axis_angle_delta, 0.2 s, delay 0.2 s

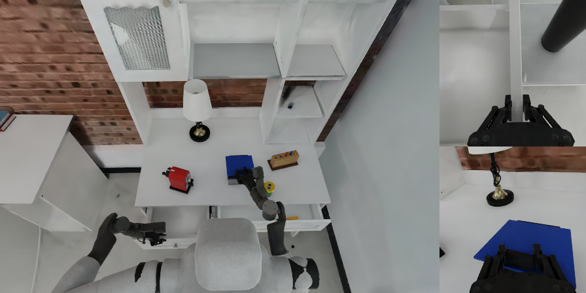R 485 -103 143, 90 37 -24, 36 -93 -8, 40. L 214 279 -30, 0 -58 -81, -100 1 -1, 15. Camera -96 25 1195, 57 -2 -82, -2 -100 1

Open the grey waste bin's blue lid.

right position: 1.2 -0.1 2.7; rotation: -0.14 0.97 -0.21 2.6; gripper: 3.5
left position: -3.1 -0.1 0.0; rotation: -0.37 0.80 0.47 0.7; gripper: 1.2
